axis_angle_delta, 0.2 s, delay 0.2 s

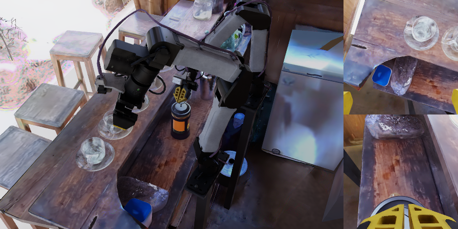R 247 23 209, -3 82 -58, 100 6 2, 4. L 212 402 478, 42 21 -88, 47 -88 1, 94. Camera -227 858 1080, 37 -60 -71, -85 -52 0

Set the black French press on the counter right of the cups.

right position: -0.7 -3.2 0.9; rotation: -0.80 0.55 -0.22 4.8; gripper: 7.8
left position: 0.0 0.0 0.0; rotation: 0.68 -0.73 0.05 0.1; gripper: 9.4
